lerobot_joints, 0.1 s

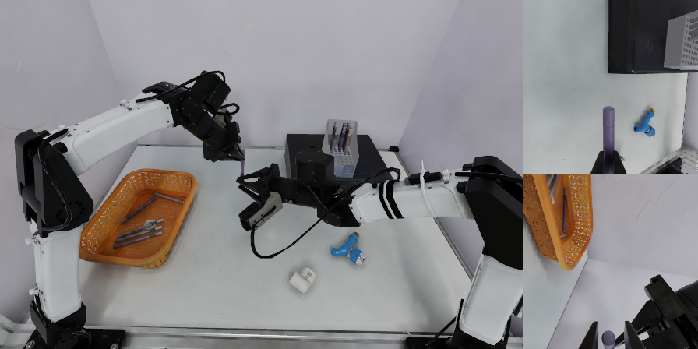R joints 53 105 65 30 -15 -99, 294 61 233, 37 91 -18, -3 21 98, 19. L joints -36 114 116 -58 14 -46, 385 73 243, 30 -51 -80, 1 -84 54, 7. Camera -169 10 668, 75 1 -66, 2 -100 1
{"right_j1.pos": 53.3, "right_j2.pos": 104.5, "right_j3.pos": 64.6, "right_j4.pos": 29.6, "right_j5.pos": -14.6, "right_j6.pos": -98.8, "right_grip.pos": 20, "left_j1.pos": -35.7, "left_j2.pos": 114.0, "left_j3.pos": 115.9, "left_j4.pos": -57.6, "left_j5.pos": 14.4, "left_j6.pos": -46.1, "left_grip.pos": 8}

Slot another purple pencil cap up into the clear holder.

{"right_j1.pos": 53.3, "right_j2.pos": 104.6, "right_j3.pos": 64.6, "right_j4.pos": 29.4, "right_j5.pos": -14.7, "right_j6.pos": -98.4, "right_grip.pos": 0, "left_j1.pos": -35.6, "left_j2.pos": 114.0, "left_j3.pos": 115.9, "left_j4.pos": -57.5, "left_j5.pos": 14.5, "left_j6.pos": -46.1, "left_grip.pos": 0}
